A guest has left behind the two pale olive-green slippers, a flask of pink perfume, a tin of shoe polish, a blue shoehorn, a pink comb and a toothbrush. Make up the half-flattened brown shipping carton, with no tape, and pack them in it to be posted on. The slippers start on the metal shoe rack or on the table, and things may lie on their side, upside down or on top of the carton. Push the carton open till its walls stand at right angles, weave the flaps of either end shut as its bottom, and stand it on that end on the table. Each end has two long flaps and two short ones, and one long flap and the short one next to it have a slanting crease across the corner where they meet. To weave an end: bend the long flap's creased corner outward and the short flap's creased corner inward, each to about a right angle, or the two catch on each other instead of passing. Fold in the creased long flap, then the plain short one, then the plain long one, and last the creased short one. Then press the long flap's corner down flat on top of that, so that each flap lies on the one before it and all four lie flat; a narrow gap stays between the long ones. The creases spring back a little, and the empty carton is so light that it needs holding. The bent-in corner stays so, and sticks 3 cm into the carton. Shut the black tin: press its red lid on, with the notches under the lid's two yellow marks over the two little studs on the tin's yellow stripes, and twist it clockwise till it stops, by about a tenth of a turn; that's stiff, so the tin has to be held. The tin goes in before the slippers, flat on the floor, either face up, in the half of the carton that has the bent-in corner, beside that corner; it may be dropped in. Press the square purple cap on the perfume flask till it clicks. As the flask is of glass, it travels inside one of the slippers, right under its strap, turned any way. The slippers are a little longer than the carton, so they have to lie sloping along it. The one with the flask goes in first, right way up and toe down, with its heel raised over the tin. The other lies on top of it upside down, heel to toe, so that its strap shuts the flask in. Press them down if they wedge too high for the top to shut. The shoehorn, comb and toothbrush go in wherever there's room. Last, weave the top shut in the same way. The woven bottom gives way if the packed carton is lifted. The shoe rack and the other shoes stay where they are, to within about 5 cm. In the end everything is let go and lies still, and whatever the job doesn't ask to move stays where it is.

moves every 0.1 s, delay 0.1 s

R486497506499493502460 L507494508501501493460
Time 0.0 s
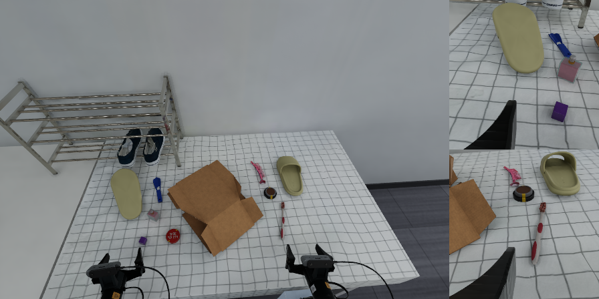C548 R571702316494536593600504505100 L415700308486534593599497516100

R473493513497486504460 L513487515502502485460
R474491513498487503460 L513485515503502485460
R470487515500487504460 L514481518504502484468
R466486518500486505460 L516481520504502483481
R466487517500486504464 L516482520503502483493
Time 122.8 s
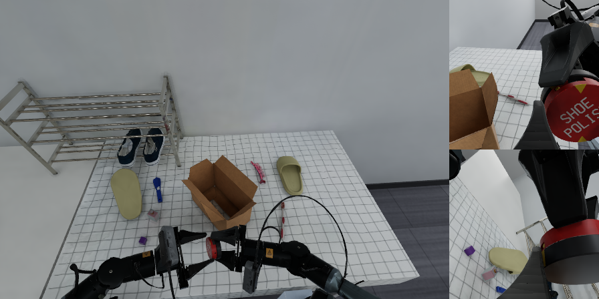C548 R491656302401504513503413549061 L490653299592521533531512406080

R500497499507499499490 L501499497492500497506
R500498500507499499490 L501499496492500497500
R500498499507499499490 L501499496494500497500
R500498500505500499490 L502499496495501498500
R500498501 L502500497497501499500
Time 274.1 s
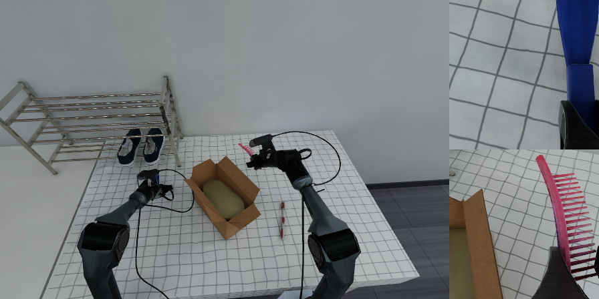C548 R532671389468573560590503544033 L424719379484587547594499534020

R473490465495494497490
R479493472496495498490
R477500474495495497490
R474506474494494496490
R470511470492493495490
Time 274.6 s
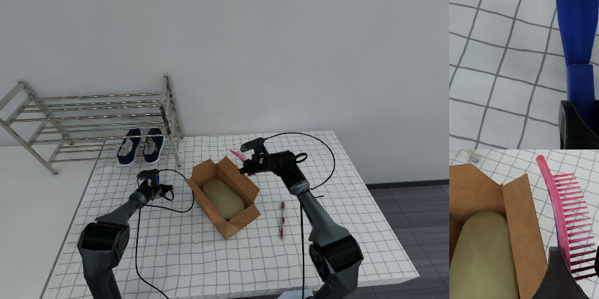C548 R522669378467578553587503550033 L424719379484587547594499534020

R475508475494494496490
R476510475494494496490
R474513473494494495490
R472516470493494494490
R478515474493495495490
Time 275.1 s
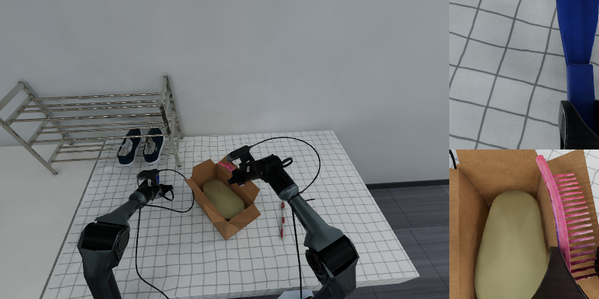C548 R511672367467583544582502557033 L424719379484587547594499534020

R481521474493495494490
R482528473492495493490
R483532473492495492490
R488539479492496493490
R495541488494498494490
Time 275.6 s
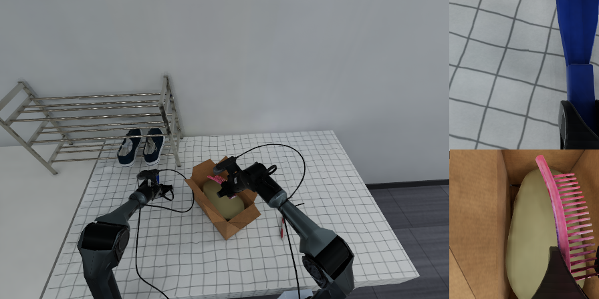C548 R504680357469588536578502563033 L424719379484587547594499534020

R498539494495499496490
R499533498497500497490
R498527499
R499523498
R499520498
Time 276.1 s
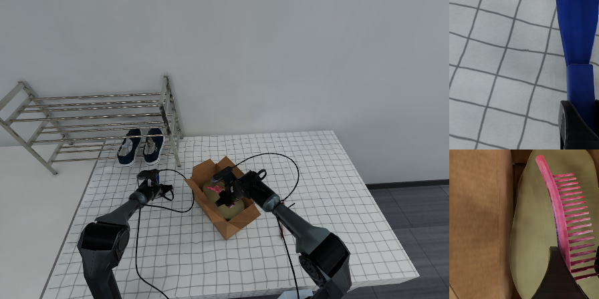C548 R504690356472591532578502562033 L424719379484587547594499534020

R499518498
R499516498
R499516498
R499517498
R499516498
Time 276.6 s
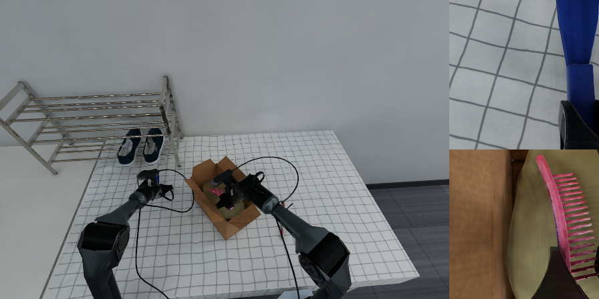C548 R504694356472590533578502562033 L424719379484587547594499534020

R499513497
R499510497
R499508497500499499514
R499507497500499498513
R499507497499499498511
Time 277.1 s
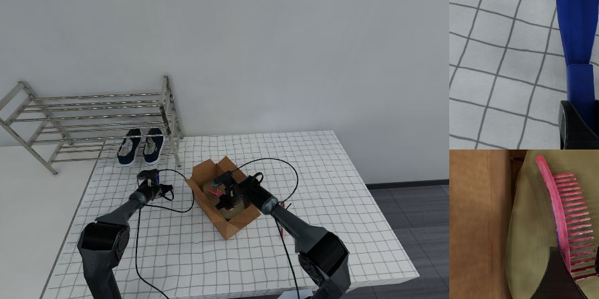C548 R504696356473590533578501562044 L424719379484587547594499534020

R500505497
R500505498
R501504499
R501502499
hold
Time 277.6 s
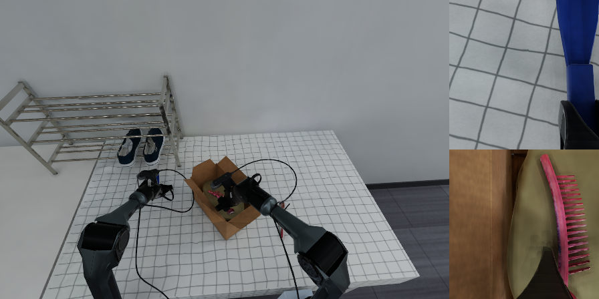C548 R504697356473591532578501563045 L424719379484587547594499534020

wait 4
R500501500
R500502500
R500502500500500500460
R500501500500500500460
R500501500500500500469
R500500501500500501490
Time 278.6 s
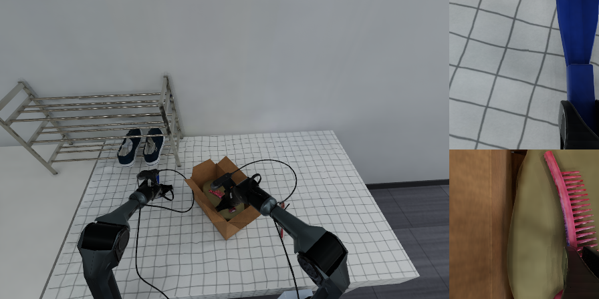C548 R504698356474591532578501563000 L424719379484587547594499534020

hold
hold
hold
hold
hold
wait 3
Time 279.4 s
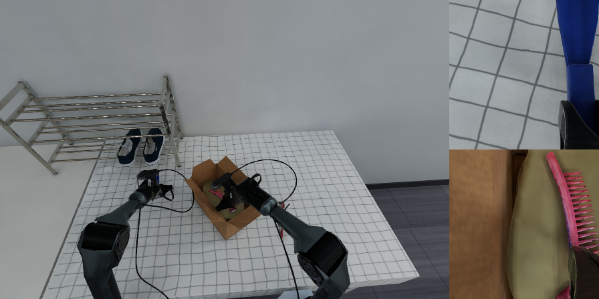C548 R504698356473591532578501563000 L424719379484587547594499534020

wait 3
R500500500500500500536
R500499500500500499536
R500497500500500499525
R501496500500500499506
R502496497
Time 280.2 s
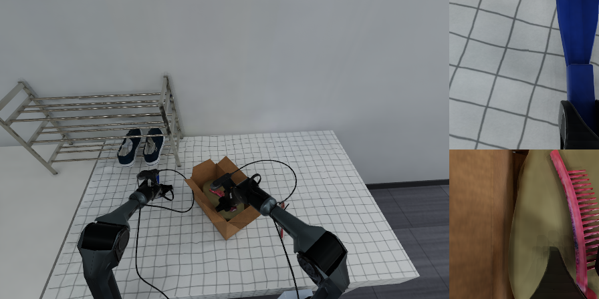C548 R504698355474591531578501563035 L424719379484587547594499534020

R503496496
R504497494
R504496495
R503496496
R502498497503500501500
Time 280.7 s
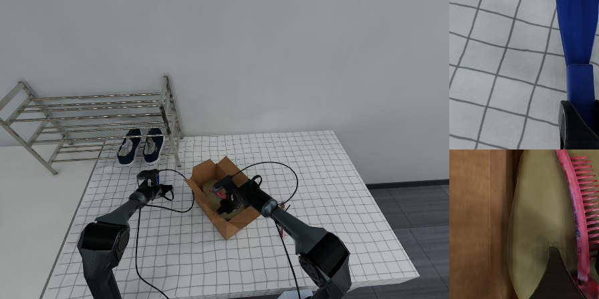C548 R506700353475592530578501563035 L424719379484587547594499534020

R501497498503500502500
R501497498502500501464
R501497499501500500464
R500497499501500500479
R500497499501500500491
